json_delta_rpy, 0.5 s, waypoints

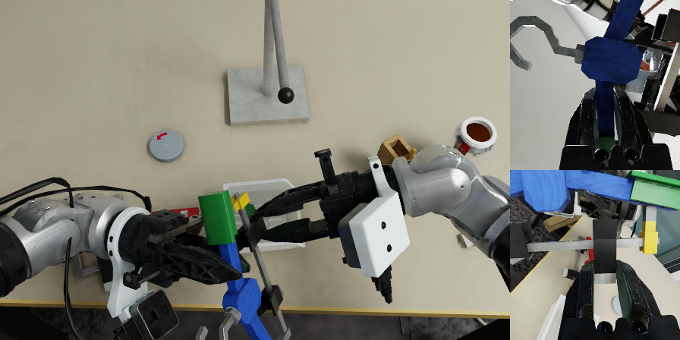R 256 -13 196, -16 95 -27, 70 30 65, 18. L 202 17 224, -37 -88 29, 55 -46 -70, 14. Camera 68 -2 670, 46 0 -89, 0 -100 0

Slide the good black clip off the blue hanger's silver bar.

{"right": {"position": {"x": 21.3, "y": -20.7, "z": -33.1}, "rotation": {"roll": 0.2, "pitch": 18.4, "yaw": -10.6}, "grip": 0.00}, "left": {"position": {"x": -0.4, "y": 0.2, "z": 0.2}, "grip": 0.00}}
